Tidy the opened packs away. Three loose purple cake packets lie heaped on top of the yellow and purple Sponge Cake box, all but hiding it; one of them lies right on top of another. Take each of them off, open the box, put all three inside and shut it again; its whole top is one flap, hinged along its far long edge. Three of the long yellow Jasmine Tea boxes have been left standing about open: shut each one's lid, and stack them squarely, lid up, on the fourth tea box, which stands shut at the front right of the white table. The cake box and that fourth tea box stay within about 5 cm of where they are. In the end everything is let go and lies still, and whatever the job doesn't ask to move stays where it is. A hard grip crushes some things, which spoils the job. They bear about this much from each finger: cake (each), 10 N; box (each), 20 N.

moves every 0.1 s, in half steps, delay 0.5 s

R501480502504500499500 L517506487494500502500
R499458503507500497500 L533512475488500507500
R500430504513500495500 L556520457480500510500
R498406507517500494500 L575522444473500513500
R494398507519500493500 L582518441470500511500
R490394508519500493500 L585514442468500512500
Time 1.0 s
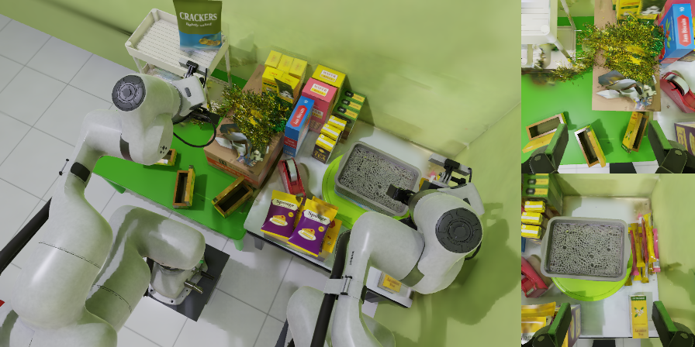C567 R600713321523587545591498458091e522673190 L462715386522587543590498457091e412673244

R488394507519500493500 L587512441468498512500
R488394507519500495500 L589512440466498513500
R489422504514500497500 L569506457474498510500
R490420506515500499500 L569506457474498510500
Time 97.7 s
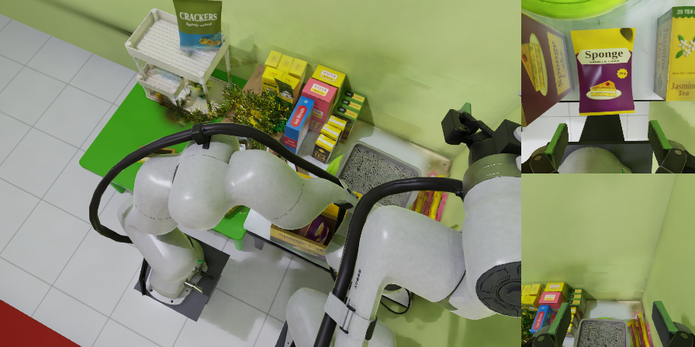C567 R598626328539542582590501456091e525671192 L578781285507599515591500459091e477658315

L501580491
L503572490
L505554492
L509540490
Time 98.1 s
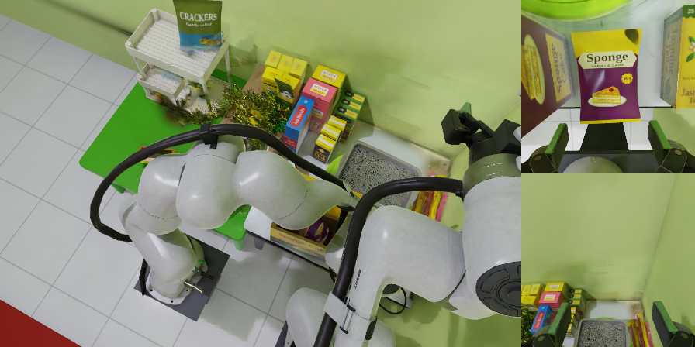C567 R598626328539542582590501456091e525671192 L577789287506598518591502459091e481661316

L510524492
L512514491
L512510491497500497481
L512508491497500497481
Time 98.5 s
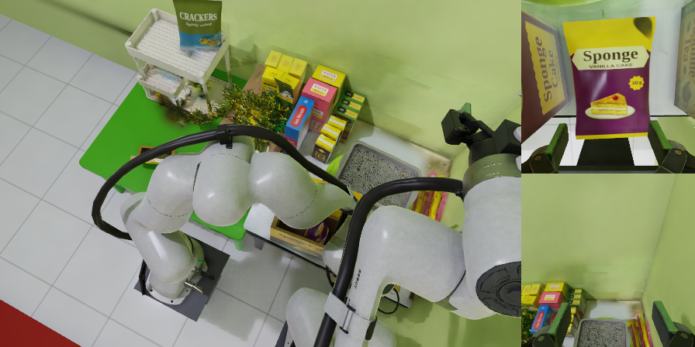C567 R598626328539542582590501456091e525671192 L576800287505598517591502459091e486665318

L510508492497500497485
L509508495
L503510497
L503508497
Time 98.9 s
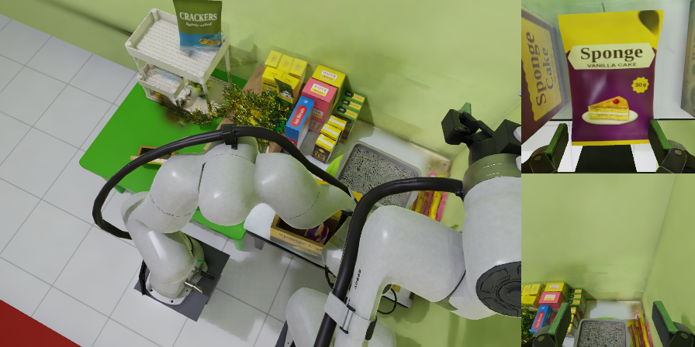C567 R598626328539542582590501456091e525671192 L576802287505598517591502459089e488666318

L501506497
L501504497
hold
hold
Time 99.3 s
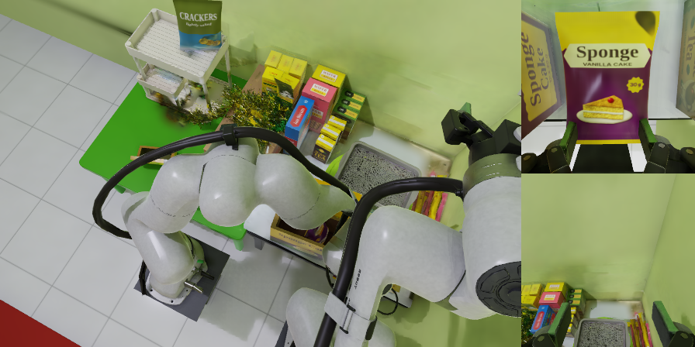C567 R598626328539542582590501456091e525671192 L577802286507598516591500459072e488667318

hold
hold
hold
L501480502
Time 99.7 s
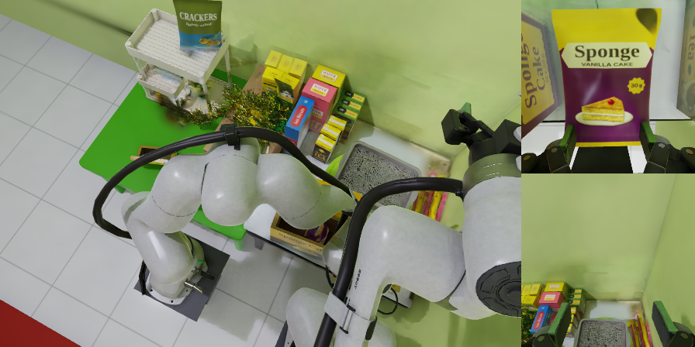C567 R598626328539542582590501456091e525671192 L578803286507599515591500459072e489667319

L503462503
L506444504
L502428506
L499404515
L499388524502502506500
L496376529505504507500
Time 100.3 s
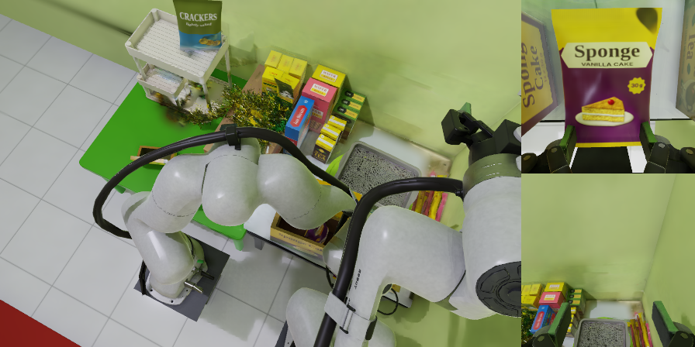C567 R598626328539542582590501456091e525671192 L578803285507599515591500459072e489667319

L495372532505506507500
L491364527503514507500
L486358525499520509500
L481348522498532511500
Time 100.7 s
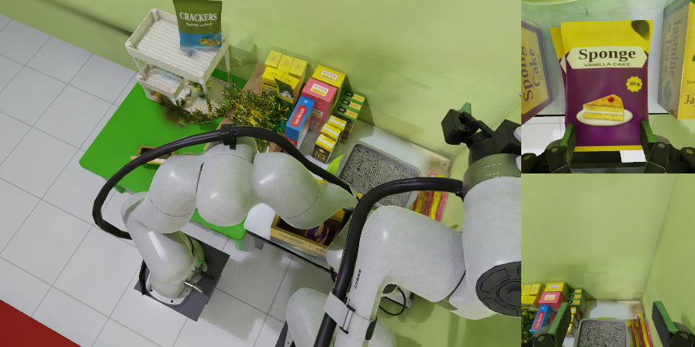C567 R598626328539542582590501456091e525671192 L582794285509599514592497460072e485664318

L479342523498540511500
L472342521496546512500
L467346521496550512500
L452374527497552514500
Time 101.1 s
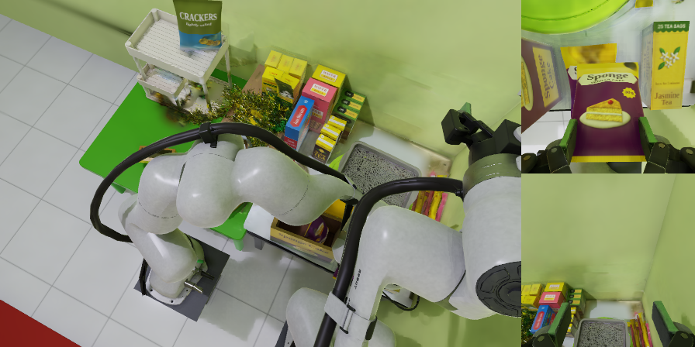C567 R598626328539542582590501456091e525671192 L585778287510599513590497458072e479659316

L441400531499554513500
L428436536499556515500
L419460540501558515500
L409484543503558514500
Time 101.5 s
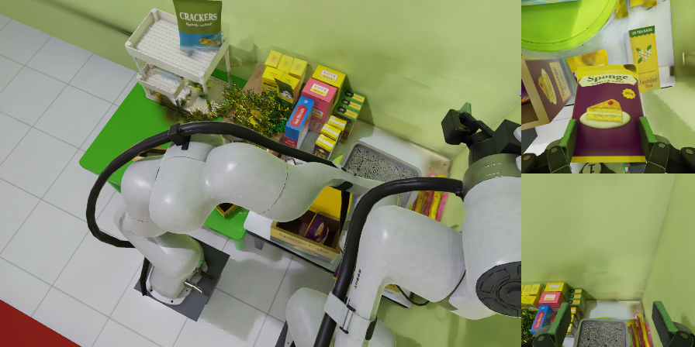C567 R598626328539542582590501456091e525671192 L586753290510599508580497440072e468652310

L402500546502556512500
L397510550504554511500
L395512551504554511500
L398512547504556511500
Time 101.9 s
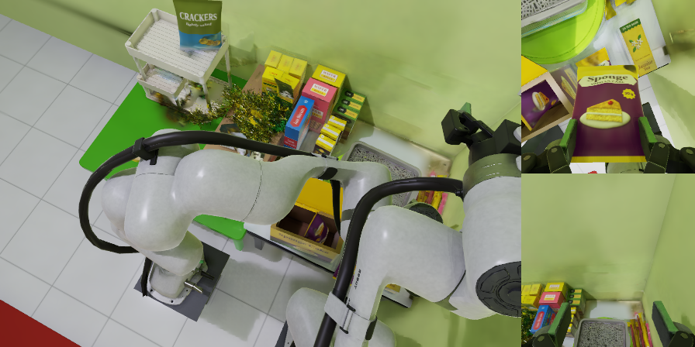C567 R598626328539542582590501456091e525671192 L582739294508600503561498421072e458648302

L399510543502556510500
L399510539500556511500
L400512536498556511500
L400512536497556510500
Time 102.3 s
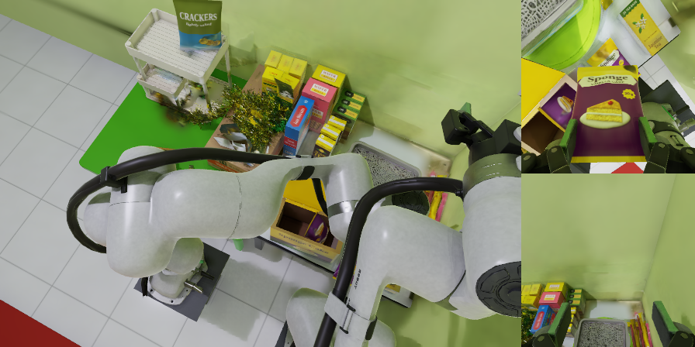C567 R598626328539542582590501456091e525671192 L572738301505600502537500407072e451647292

L403514533495554510500
L420512520495540508500
L426512513495534508500
L433510509495532508500
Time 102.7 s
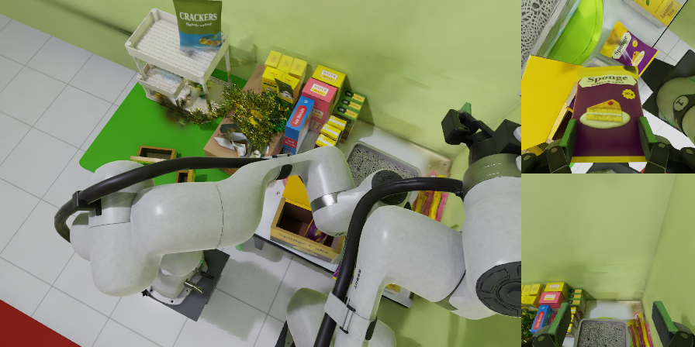C567 R598626328539542582590501456091e525671192 L562739309503600503510503401072e444647286

L434510506495532508500
L438510505495528508500
L443510502494524507500
L448510498494520507500
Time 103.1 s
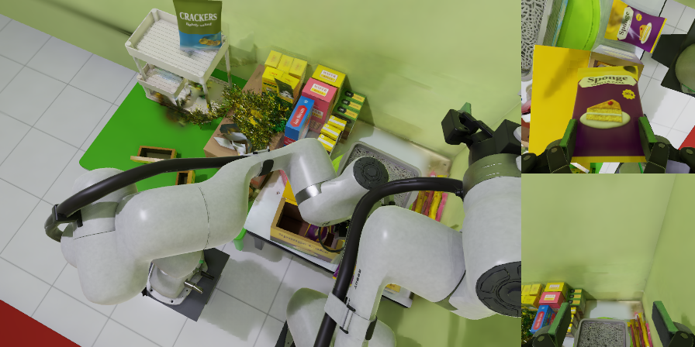C567 R598626328539542582590501456091e525671192 L554740316501600504489504401072e440647283

L450510498494518507500
L452510497494516507500
L452510497494516507500
L455510496494514507500
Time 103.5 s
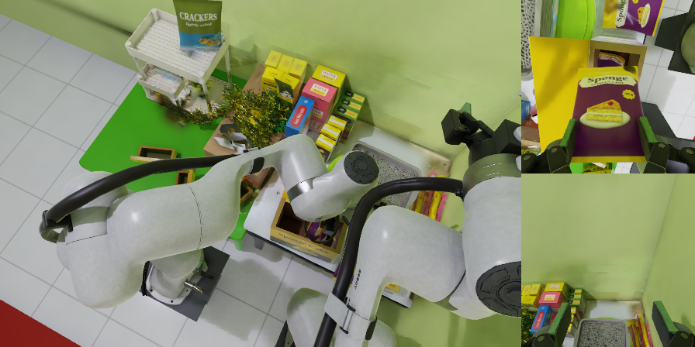C567 R598626328539542582590501456091e525671192 L549740319499600504476504403072e437647282

L460508492494512507500
L463508488494508507500
L467508487493506505500
L469508486493504505500
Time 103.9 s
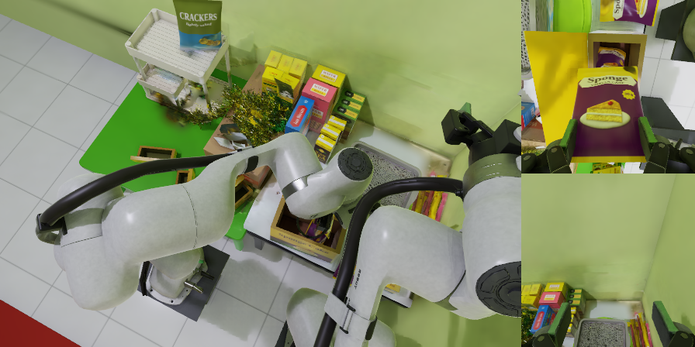C567 R598626328539542582590501456091e525671192 L546740320499600504469503405072e435647281

L470508488493504505500
L471508485493504505500
L474506488495502504500
L482504492
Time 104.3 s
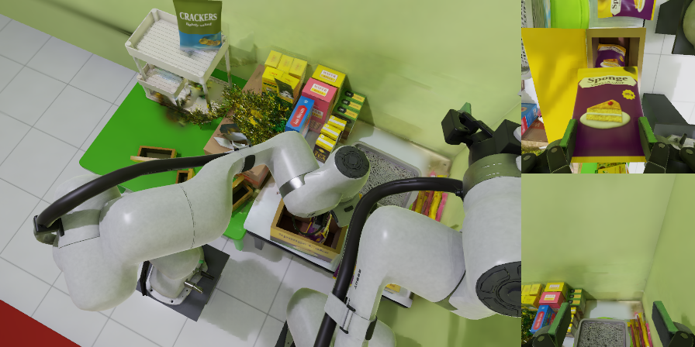C567 R598626328539542582590501456091e525671192 L545740321499600504466503406072e434647281

L490502497
hold
hold
L503500503
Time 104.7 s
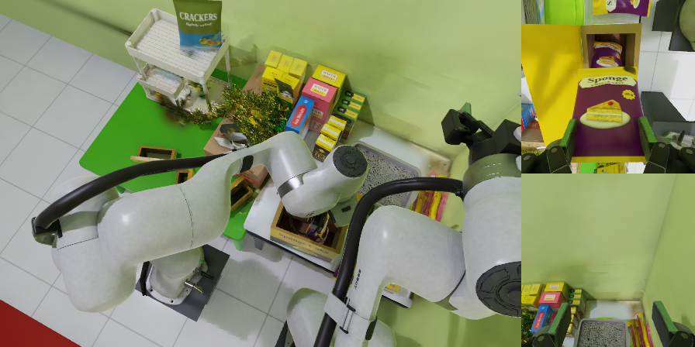C567 R598626328539542582590501456091e525671192 L542741320497600502464500407072e434647280

L503500503
L503500503
L503500503
L504500500
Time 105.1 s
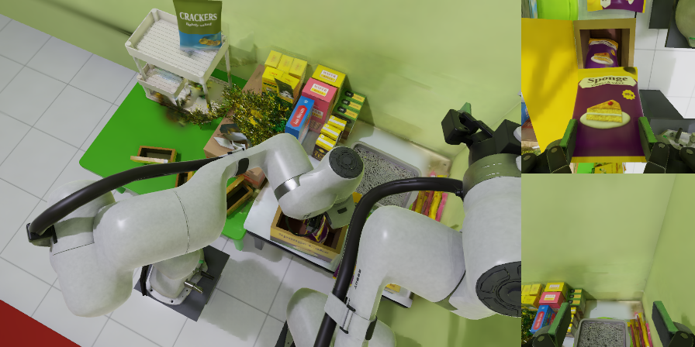C567 R598626328539542582590501456091e525671192 L540741319497600501464500407072e432648278

L504500499
L504500499
L504500499
L507506497498502494500
L512512498496502489500
L516520498493500481500
L520530503492500473500
L517530504494500472500
L510528503494500474500
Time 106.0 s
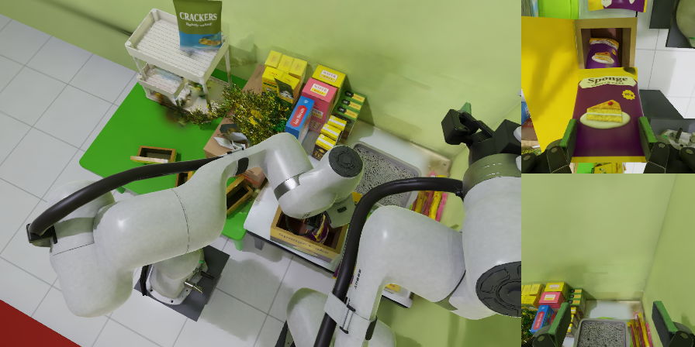C567 R598626328539542582590501456091e525671192 L540741319497600501465500406072e432648278

L503518501499500481500
L500508500501498487500
L497514499503498490500
L497522499503498492500
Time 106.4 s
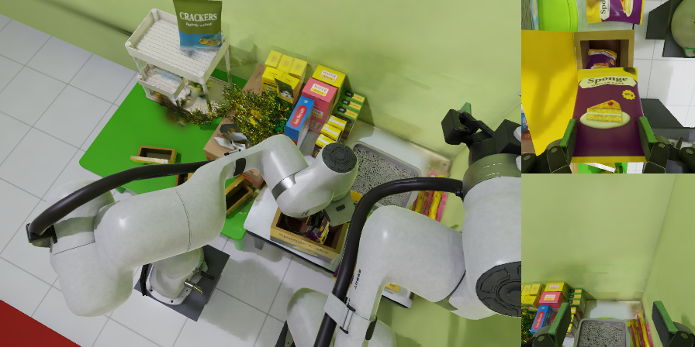C567 R598626328539542582590501456091e525671192 L544744319505600495464498407072e432648279

L498530501504500494500
L498532501502500495500
L500524500502500495500
L504524499
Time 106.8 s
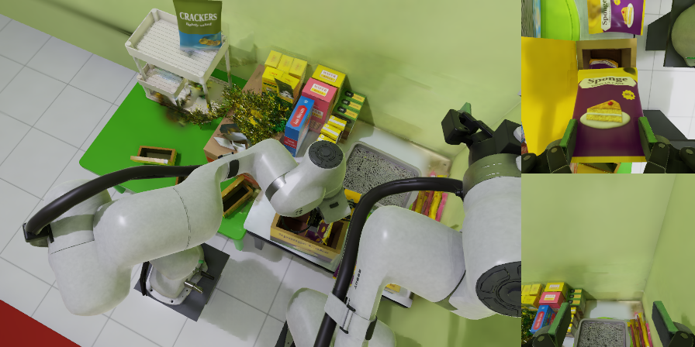C567 R598626328539542582590501456091e525671192 L544746319511599493464498407072e431648279

L506524498502500495500
L506524498
L505526496
L505526496
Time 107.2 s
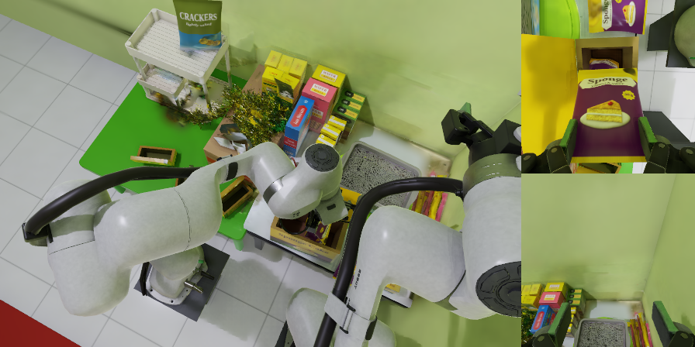C567 R598626328539542582590501456091e525671192 L544749319511599494464498407072e431648279

L505524496
L505520496
L507514495
L507510495
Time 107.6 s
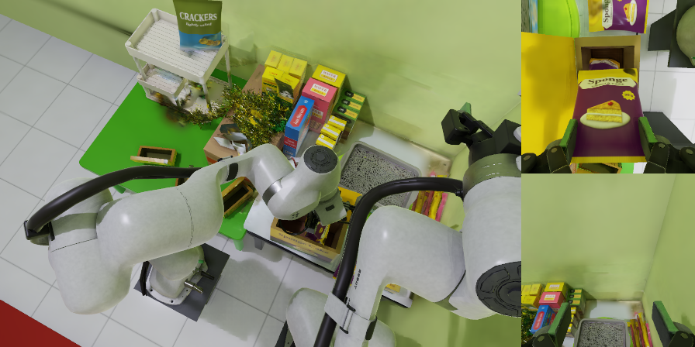C567 R598626328539542582590501456091e525671192 L543752319511599494464498407072e431648280

L507508495
L505508496
L505508496
L503506497
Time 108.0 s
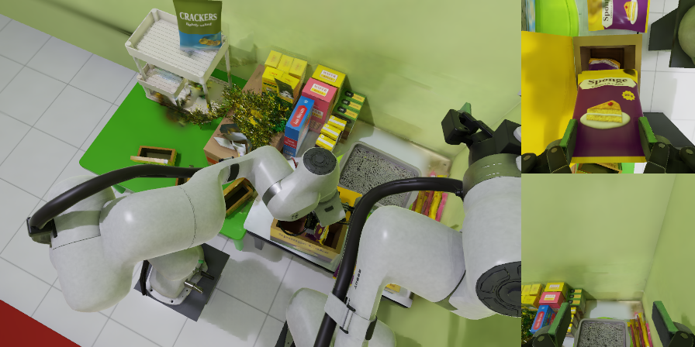C567 R598626328539542582590501456091e525671192 L543754319511599494464498407072e432647280

L502504499
hold
hold
hold
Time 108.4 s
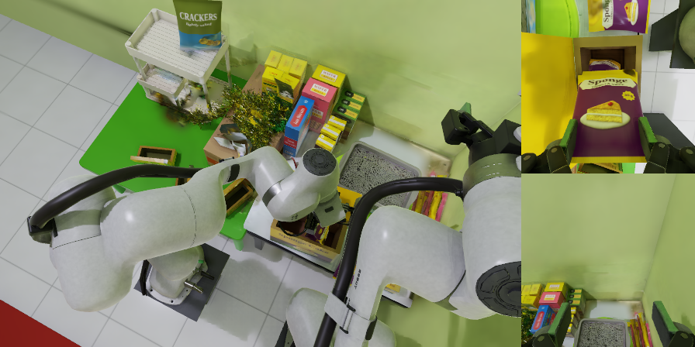C567 R598626328539542582590501456091e525671192 L544754319512599494464499407072e432647280

hold
hold
hold
hold
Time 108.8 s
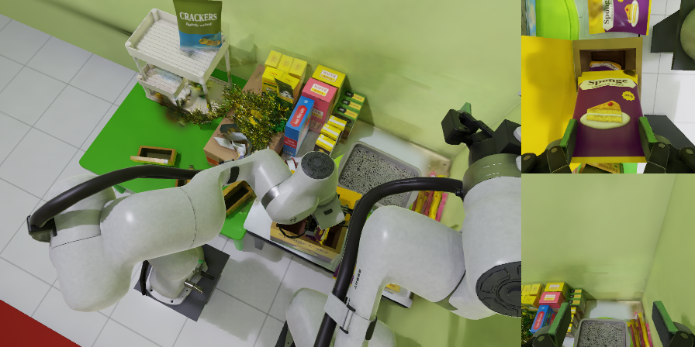C567 R598626328539542582590501456091e525671192 L544755319513599495464500407072e432647280

hold
L499516498
L499530498
L499548498
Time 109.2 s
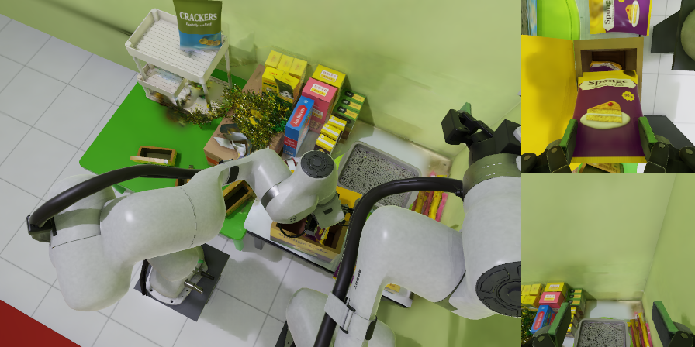C567 R598626328539542582590501456091e525671192 L544755319513599495464500407072e432647281

L499558498
L500560496
L502558495
L504544494
L504536494
L504530494
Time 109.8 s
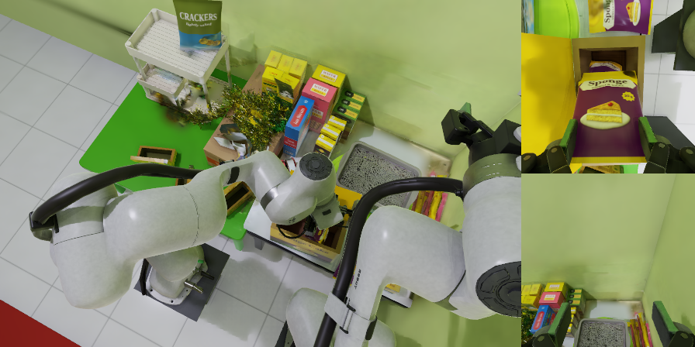C567 R598626328539542582590501456091e525671192 L544759319514599495464500407072e433647282

L503526497
L503524497
L502522495
L502522495
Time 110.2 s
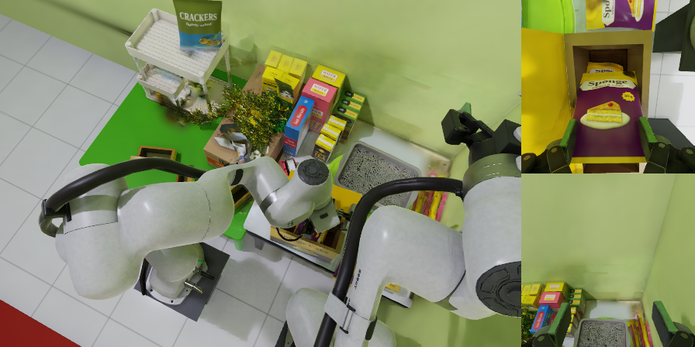C567 R598626328539542582590501456091e525671192 L543767319513599494464499407072e437646286

L502522495
L502516495
L503512497
L503506497
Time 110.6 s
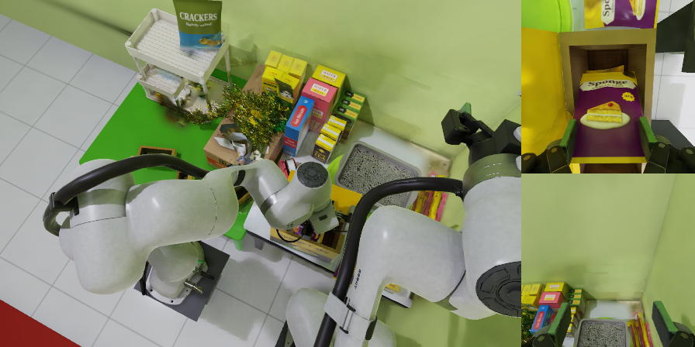C567 R598626328539542582590501456091e525671192 L544770319513599494464499407072e439646287

L501502497
L501502497
hold
hold
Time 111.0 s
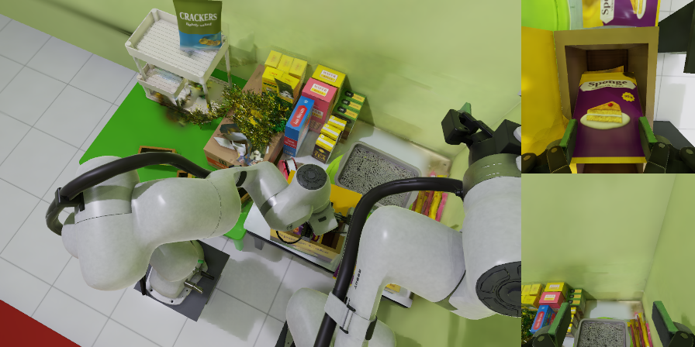C567 R598626328539542582590501456091e525671192 L544773318513599494464499407072e440646289

hold
L500500504
L500500506
L498500507
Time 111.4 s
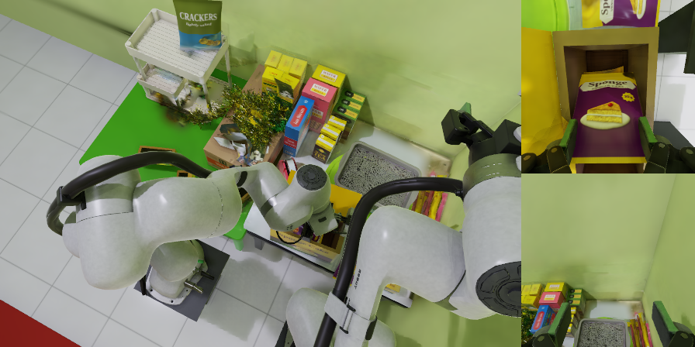C567 R598626328539542582590501456091e525671192 L544773318513599494464499407072e441646289

L500500504
hold
hold
hold
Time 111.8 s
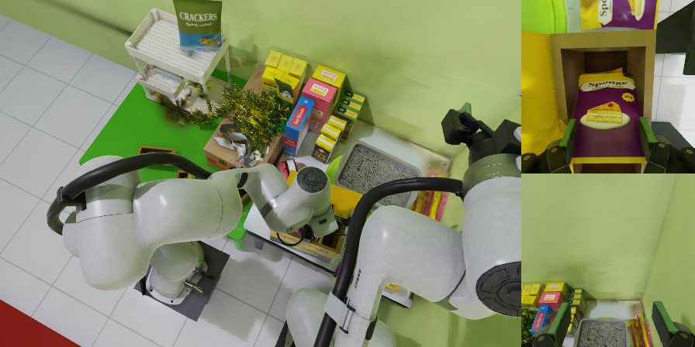C567 R598626328539542582590501456091e525671192 L544773317514599494464500407072e441646289

L495498504497500493500
L491498505494500485500
L487498505491500478500
L482494503490502474500
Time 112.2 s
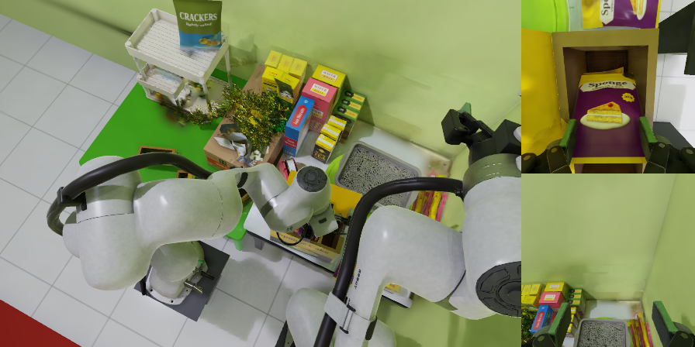C567 R598626328539542582590501456091e525671192 L544773318513599495464500407072e441646289

L482492498492504479500
L485490495495504487500
L493488492497504493520
L496490491498502494520
L498490490498502494516
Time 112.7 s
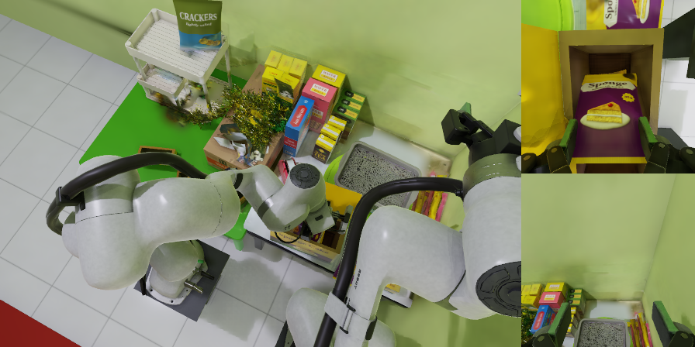C567 R598626328539542582590501456091e525671192 L544774319519598493466500406072e440646289

L498492490498502494505
L497494493
L497496497
hold
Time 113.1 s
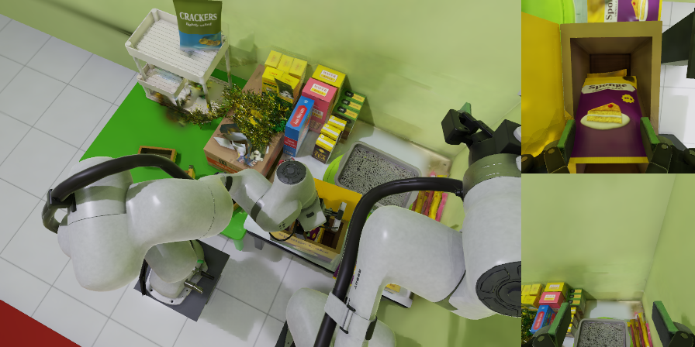C567 R598626328539542582590501456091e525671192 L542774320524597491465500406080e437646288

hold
hold
hold
hold
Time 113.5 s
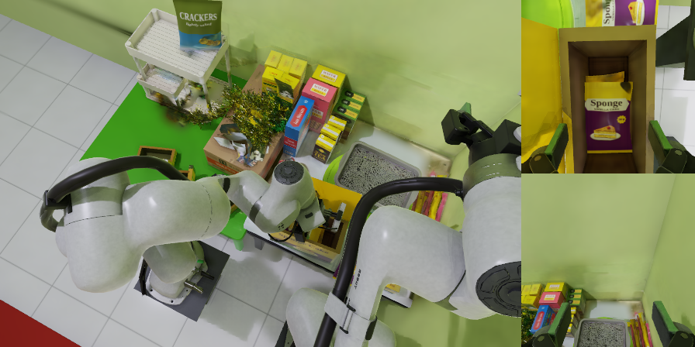C567 R598626328539542582590501456091e525671192 L542773319526596490465500406091e436646288

L502480499
L502458499
L510438494500494504500
L517424487499488509500
L534436476501474519500
L548456473501464525500
L557478470501456532500
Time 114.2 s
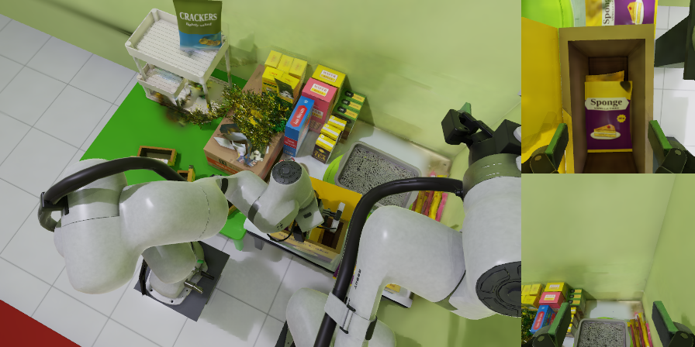C567 R598626328539542582590501456091e525671192 L542772319527596490464501407091e434646287

L563492469499452532500
L568500470499448530500
L572504470498446529500
L571504468497444525500
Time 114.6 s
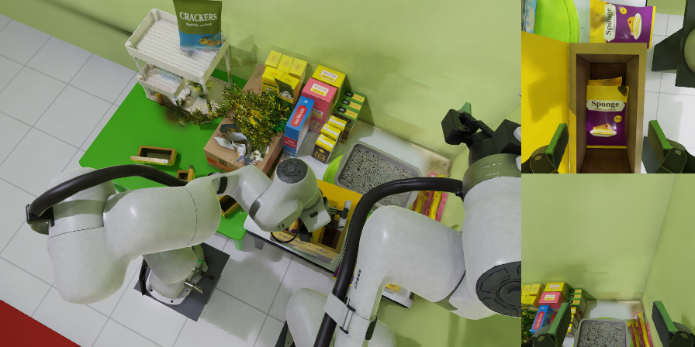C567 R598626328539542582590501456091e525671192 L546762316525597493473500404091e432647283

L571502467498444522500
L566500466498442516500
L562500466499442513500
L557498465499442509500
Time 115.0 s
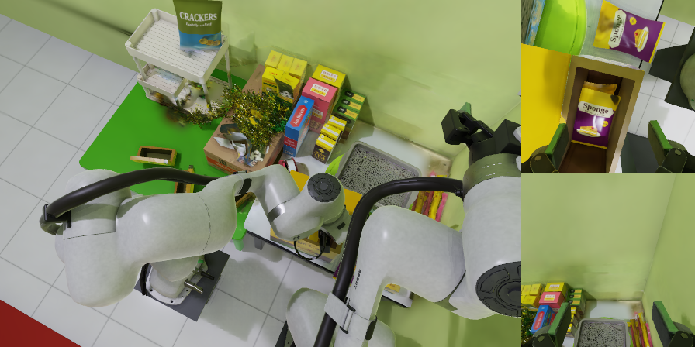C567 R598626328539542582590501456091e525671192 L552761311516599499493500400091e438647283

L553498465500442506500
L549496466501442504500
L545496468503440501500
L544496468504440499500
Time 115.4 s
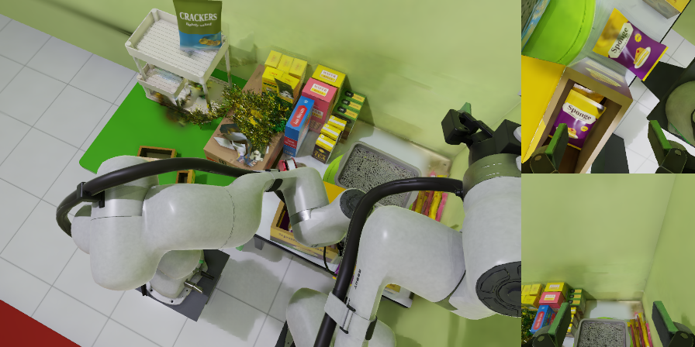C567 R598626328539542582590501456091e525671192 L560762305508600502519500402091e447646289

L544496468505442496500
L543496466505442496500
L544498464505442496500
L544506464505442496500
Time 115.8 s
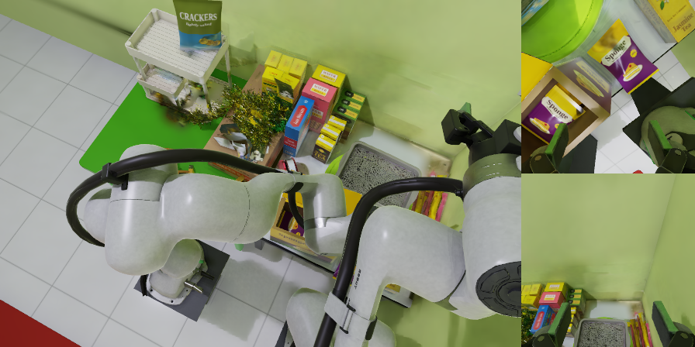C567 R598626328539542582590501456091e525671192 L567762297506600505548501412091e454647296

L547512465505442496500
L542538471505446496500
L541562478505450496500
L536562488503460497500
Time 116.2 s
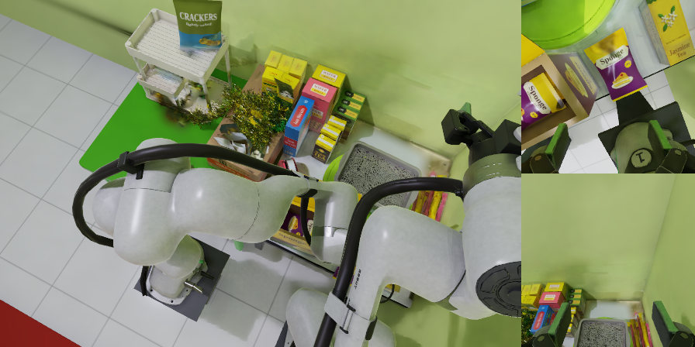C567 R598626328539542582590501456091e525671192 L571763292508599509568501427091e457648299

L530570501500472500500
L530566510499482498500
L529560515501488497500
L528554513500492496500
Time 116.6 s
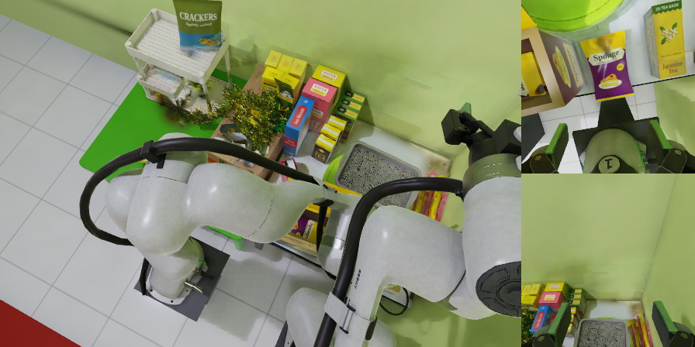C567 R598626328539542582590501456091e525671192 L574766285508599514584500446091e464650304

L527544509500494496500
L527526509500496496500
L527520509502496495500
L528516511502496493500
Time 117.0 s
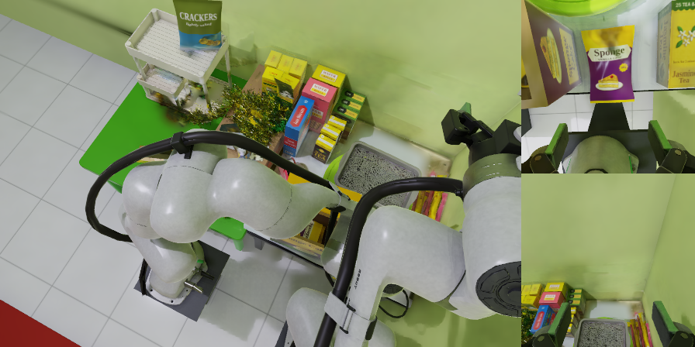C567 R598626328539542582590501456091e525671192 L574778284505599515590502457091e472654309

L528516511502494493500
L526518512502494495500
L523520510502494495500
L525520510502496495500
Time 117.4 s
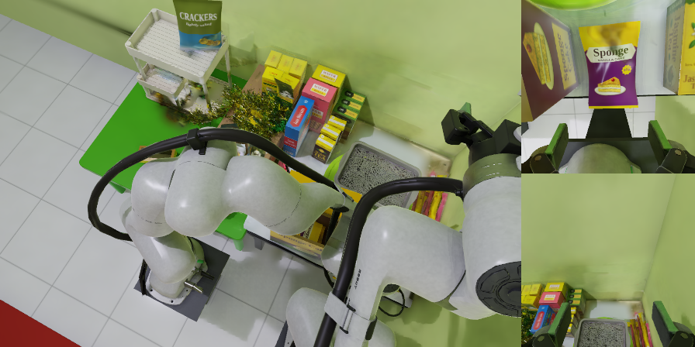C567 R598626328539542582590501456091e525671192 L574784284504599514590502457091e476656312

L525516510502496493500
L525510510502496493500
L525504510502496495500
L523500510502496495500
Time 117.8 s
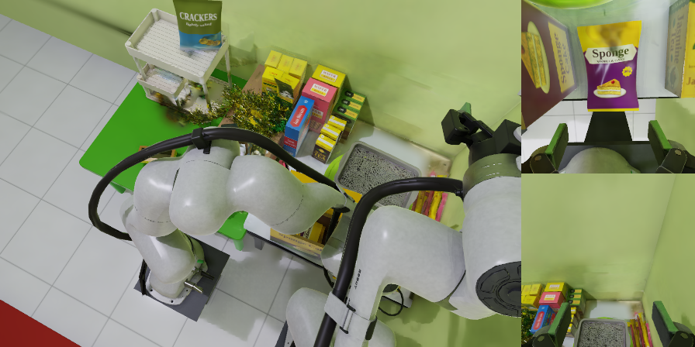C567 R598626328539542582590501456091e525671192 L574787285504599514591502458091e478658312

L525498510504496494500
L523498509502496495500
L517500504
L509500501
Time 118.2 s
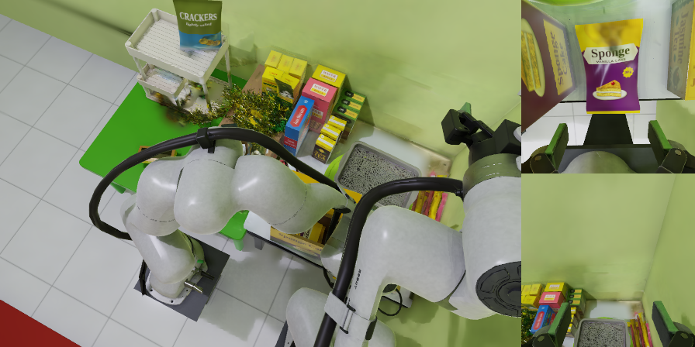C567 R598626328539542582590501456091e525671192 L575789284504599514591502458091e479659313

L504502500
hold
hold
hold
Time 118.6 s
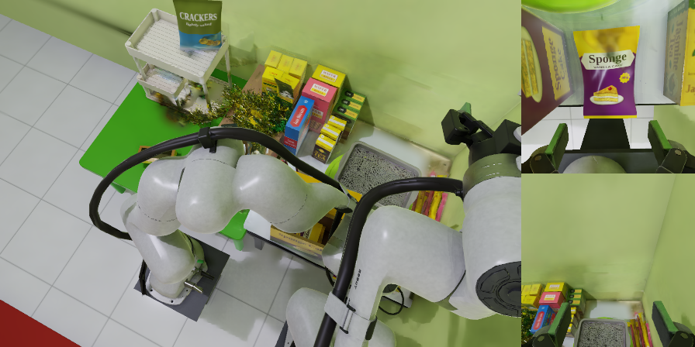C567 R598626328539542582590501456091e525671192 L577788286507599516591500459091e480659314

hold
hold
hold
hold
